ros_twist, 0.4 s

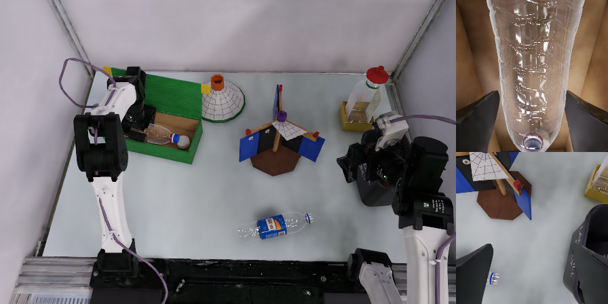R 243 -272 270, 84 33 -42, 37 -93 0, 90. L 454 324 38, 10 23 -97, 97 -22 5, 67. Camera -180 27 983, 51 2 -86, 2 -100 -1

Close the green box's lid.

right_twist: {linear: {x: 0.000, y: 0.000, z: 0.000}, angular: {x: 0.00, y: 0.00, z: 0.00}}
right_gripper: {position: 0.091}
left_twist: {linear: {x: 0.003, y: -0.002, z: 0.140}, angular: {x: 0.00, y: -0.01, z: 0.00}}
left_gripper: {position: 0.067}
